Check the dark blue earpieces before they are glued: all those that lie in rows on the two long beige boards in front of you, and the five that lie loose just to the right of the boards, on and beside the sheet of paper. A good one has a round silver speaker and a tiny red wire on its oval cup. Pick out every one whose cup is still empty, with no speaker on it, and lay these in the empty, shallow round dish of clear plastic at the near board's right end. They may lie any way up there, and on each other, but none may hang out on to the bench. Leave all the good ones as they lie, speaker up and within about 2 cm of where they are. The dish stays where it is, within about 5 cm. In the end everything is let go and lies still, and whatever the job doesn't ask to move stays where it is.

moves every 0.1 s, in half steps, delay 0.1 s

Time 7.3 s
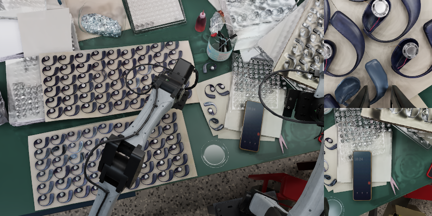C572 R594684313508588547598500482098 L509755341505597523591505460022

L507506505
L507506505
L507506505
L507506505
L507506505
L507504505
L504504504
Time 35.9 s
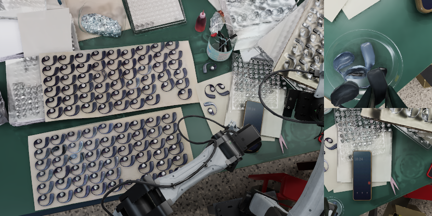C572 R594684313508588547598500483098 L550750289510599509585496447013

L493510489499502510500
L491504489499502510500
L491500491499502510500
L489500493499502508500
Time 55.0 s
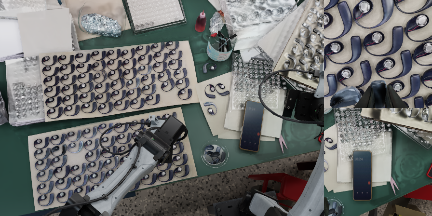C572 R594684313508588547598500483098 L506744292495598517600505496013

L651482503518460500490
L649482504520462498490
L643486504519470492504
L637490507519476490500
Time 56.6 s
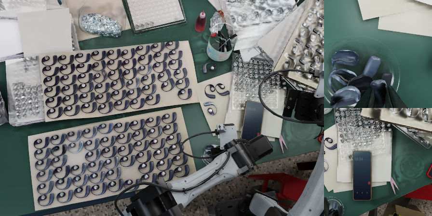C572 R594684313508588547598500483098 L551751292499596527599498511013

L499484506
L498486504504500500490
L500488502
L500492500500500500504
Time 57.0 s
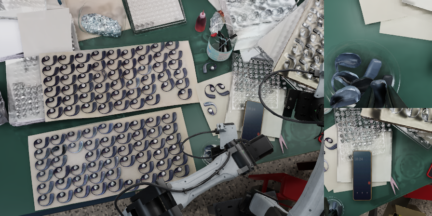C572 R594684313508588547598500483098 L551750293498596529599498511013

L500492500
L502492500
L502496500500500500490
hold
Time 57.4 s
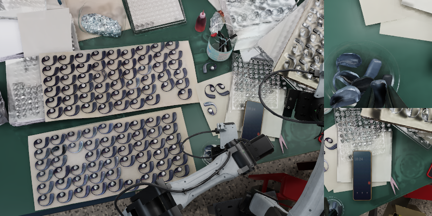C572 R594684313508588547598500483098 L551749293498596529599499511013

L500500500500500500504
hold
hold
L500512498498500502490
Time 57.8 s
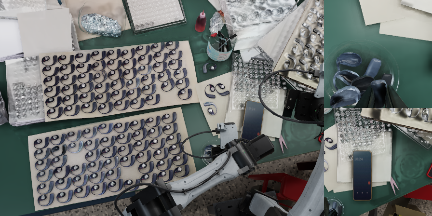C572 R594684313508588547598500483098 L551748293498596529599499511013

L498520498
L500524498498500504504
L498530498
L498534498497500506500
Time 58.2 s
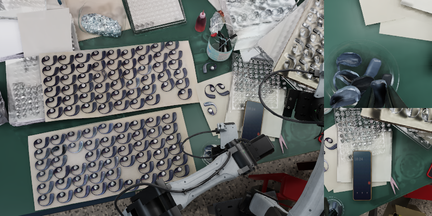C572 R594684313508588547598500483098 L551749292498596529599499511013

L498534498497500506490
L496530498497500506490
L498522500496500504504
L500516500498500502514
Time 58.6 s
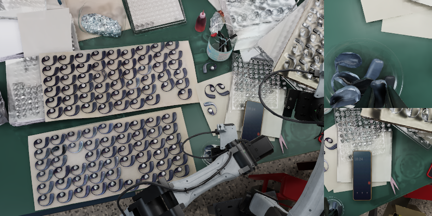C572 R594684313508588547598500483098 L550751292496596528599501511013

L500514500498500502507
L498516500
L500514500
L502498502500500498500
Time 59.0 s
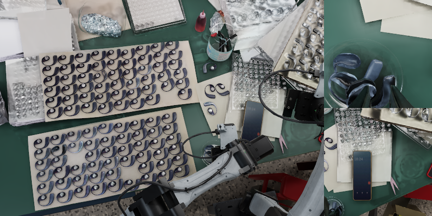C572 R594684313508588547598500483098 L551753292495596528599501511020

L504478504501500494500
L506452503505500489500
L511424505508500483500
L471400507508504483507
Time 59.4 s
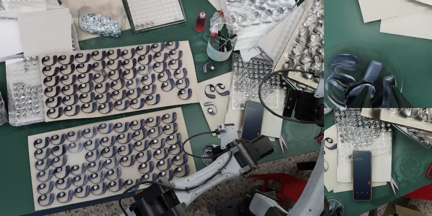C572 R594684313508588547598500483098 L551751292496596529599500511021

L431376509507506485507
L376396506500512496500
L345430515494516503500
L324474513487524509500
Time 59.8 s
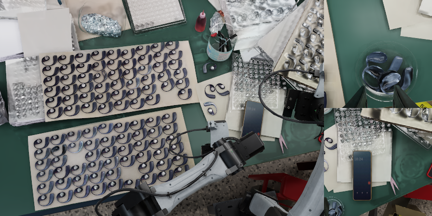C572 R594684313508588547598500483098 L534738293497596529600500510026

L326500507483532510500
L336502504486536503500
L341494501490540497500
L346490503495538490500
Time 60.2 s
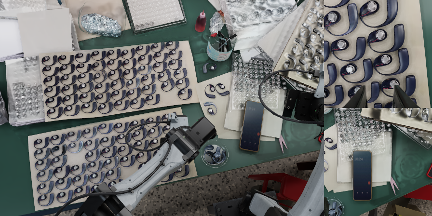C572 R594684313508588547598500483098 L502742294490598519599510500026

L346490507499538488500
L346496507503534488500
L346500507507530487500
L348502507511524489500
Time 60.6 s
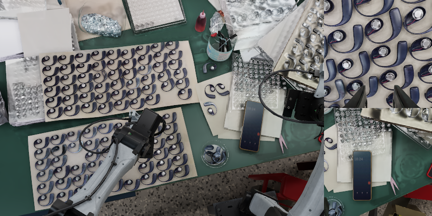C572 R594684313508588547598500483098 L469743295494599516600507493026

L348500511513518489500
L351500512515510492500
L351502514516504494500
L354506512514496495491
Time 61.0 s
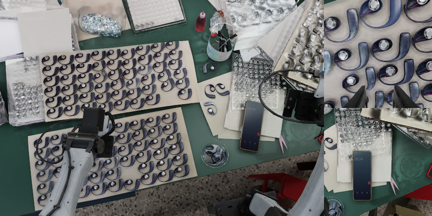C572 R594684313508588547598500483098 L443744295494598517600506499026

L357506516512490495491
L389516519506488495495
L418522528501490494500
L453516529503496494500
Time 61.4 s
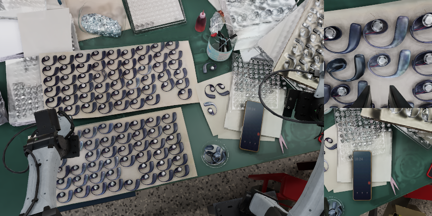C572 R594684313508588547598500483098 L421748295492599514599506512018

L472512523505498493500
L485504513505500493500
L491500513507500493500
L498496516507502493500
